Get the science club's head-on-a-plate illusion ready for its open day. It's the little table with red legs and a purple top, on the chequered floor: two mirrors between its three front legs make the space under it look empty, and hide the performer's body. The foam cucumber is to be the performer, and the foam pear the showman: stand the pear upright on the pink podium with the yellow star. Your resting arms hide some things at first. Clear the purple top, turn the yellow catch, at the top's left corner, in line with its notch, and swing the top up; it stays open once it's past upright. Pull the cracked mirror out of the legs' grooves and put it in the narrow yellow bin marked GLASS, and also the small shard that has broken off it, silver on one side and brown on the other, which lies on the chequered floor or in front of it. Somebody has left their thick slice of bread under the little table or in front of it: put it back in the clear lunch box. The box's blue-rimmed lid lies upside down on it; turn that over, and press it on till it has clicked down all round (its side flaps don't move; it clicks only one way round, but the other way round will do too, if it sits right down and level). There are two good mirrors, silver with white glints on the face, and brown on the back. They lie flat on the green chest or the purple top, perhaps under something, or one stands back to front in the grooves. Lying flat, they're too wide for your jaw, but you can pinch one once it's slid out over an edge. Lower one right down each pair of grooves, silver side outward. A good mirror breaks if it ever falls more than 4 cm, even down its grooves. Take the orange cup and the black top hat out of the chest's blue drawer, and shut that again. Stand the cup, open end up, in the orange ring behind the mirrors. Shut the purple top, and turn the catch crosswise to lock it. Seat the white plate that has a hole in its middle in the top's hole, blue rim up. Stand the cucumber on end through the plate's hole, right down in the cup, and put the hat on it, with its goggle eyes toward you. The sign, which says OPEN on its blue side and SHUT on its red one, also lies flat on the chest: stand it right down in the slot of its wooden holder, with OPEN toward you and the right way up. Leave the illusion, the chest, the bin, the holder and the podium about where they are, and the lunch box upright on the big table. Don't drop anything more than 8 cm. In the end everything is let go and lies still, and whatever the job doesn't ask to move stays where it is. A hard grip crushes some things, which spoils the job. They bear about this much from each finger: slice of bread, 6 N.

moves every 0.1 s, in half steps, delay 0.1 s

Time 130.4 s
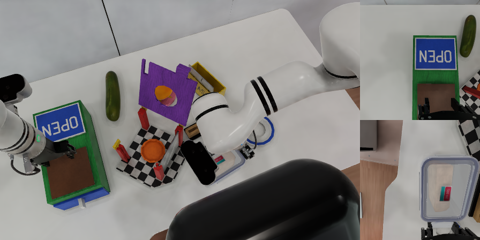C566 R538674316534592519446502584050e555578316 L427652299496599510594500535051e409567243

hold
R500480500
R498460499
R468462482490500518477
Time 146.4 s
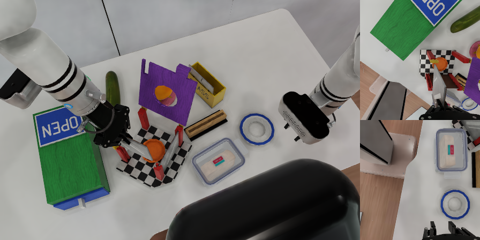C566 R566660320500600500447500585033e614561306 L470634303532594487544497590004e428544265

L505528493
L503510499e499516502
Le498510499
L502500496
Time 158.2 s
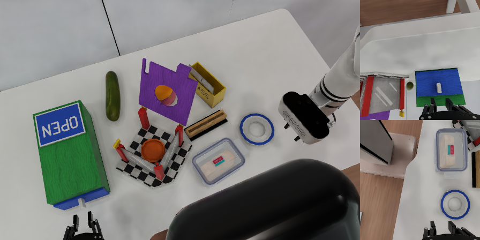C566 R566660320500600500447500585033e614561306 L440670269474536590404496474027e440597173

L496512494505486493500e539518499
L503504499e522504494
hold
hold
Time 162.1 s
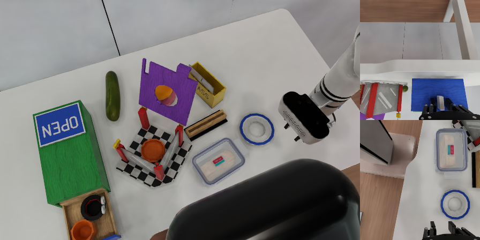C566 R566660320500600500447500585033e614561306 L446676252467533588407500465027e458599169

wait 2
L502478496497500497508
L504456491494502493508
L498452488488502482515
L496460489482504471511
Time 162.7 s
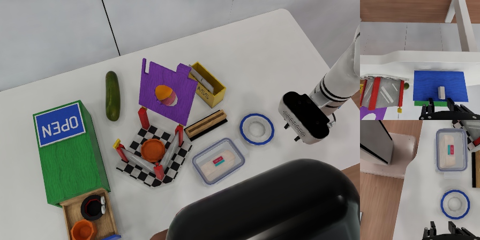C566 R566660320500600500447500585033e614561306 L447671252469537587406504465036e455593165

L493464495479506467514
L492472494478506469509e449414476
L490476498478506469511e450420489
L487480499477508468507
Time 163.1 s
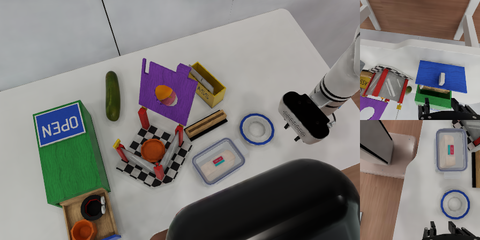C566 R566660320500600500447500585033e614561306 L446664252482554582408521466052e445576159

L470484504473510471508
L454488511471512477505
L456492522469512480505
L463496530468510482500
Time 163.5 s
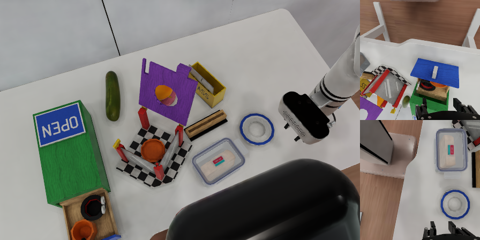C566 R566660320500600500447500585033e614561306 L439661254498570571411532467061e431563164

L450500541461512490500e345412688
L443496552462512497500e388410696
L457492545476508501500e440434635
L475496537475508507500e464446639
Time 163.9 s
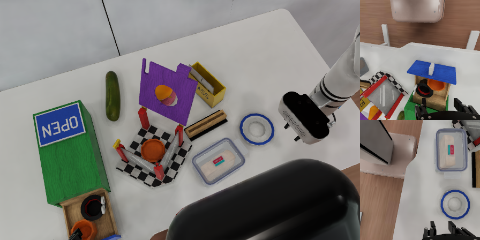C566 R566660320500600500447500585033e614561306 L434662259509584553412532465062e407551191

L498508521468508508500
L510506526467508510500
L515510522465506511500
L518510508476502505500
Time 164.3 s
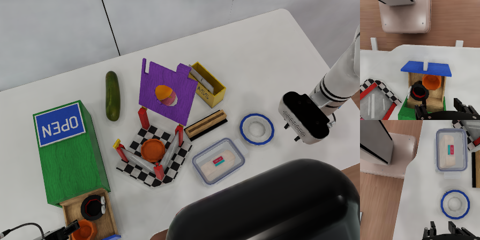C566 R566660320500600500447500585033e614561306 L432664262506594534409519464062e403544214

L519510502479502504500
L512510498480502507500e504516552
L513508501482502506500
L511508500485502504500
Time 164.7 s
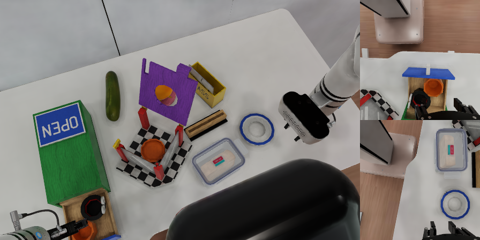C566 R566660320500600500447500585033e614561306 L435666262503598519408510463062e404547227

L508508501484504506500
L510508502484504506500e504530530
L511508500485502504500e502538520
L507510490488498503500
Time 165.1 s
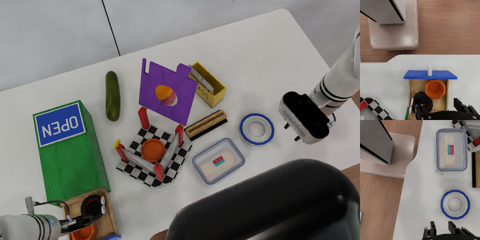C566 R566660320500600500447500585033e614561306 L437668263499600509407502464062e405549235

L503504493495500502500
hold
hold
hold
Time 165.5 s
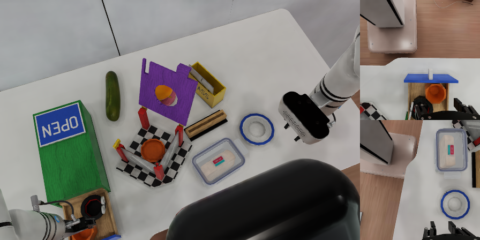C566 R566660320500600500447500585033e614561306 L438669262498600505407500464062e406553237

L500518500
L502538501
L505550498
L505550498e498570480
L503542497e496568470
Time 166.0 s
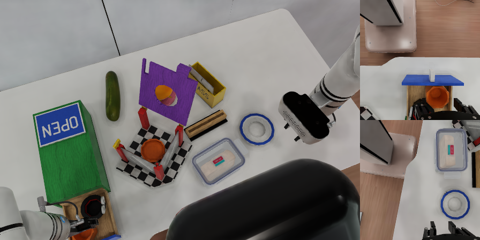C566 R566660320500600500447500585033e614561306 L438676263497600506407500464062e406559237

L503534488
L503518493498500499477
L501506498498500499477e501512494
L500502500498500499484e499508493
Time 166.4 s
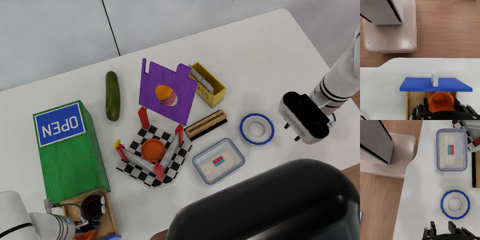C566 R566660320500600500447500585033e614561306 L438681263498600505407500464054e406567234

L501502498500500500489
L501502498500500500489
L502502496498500499489
L502502496
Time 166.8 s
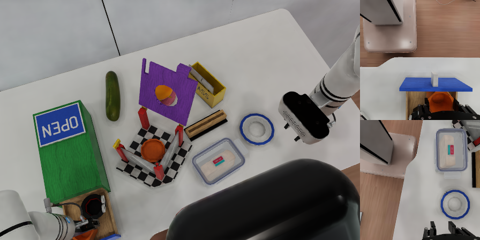C566 R566660320500600500447500585033e614561306 L438681263498600505407500464052e405568233

L502502496
L502502496
L502502496
L502502496
L502502496
L502502496
L502502496
L502480496
L502460496
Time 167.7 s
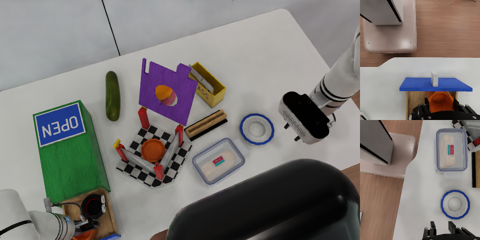C566 R566660320500600500447500585033e614561306 L438680263498600505407500464052e405567233

L502436505e491468485
L503424508e492462488
L535434519
L562444538499502502490
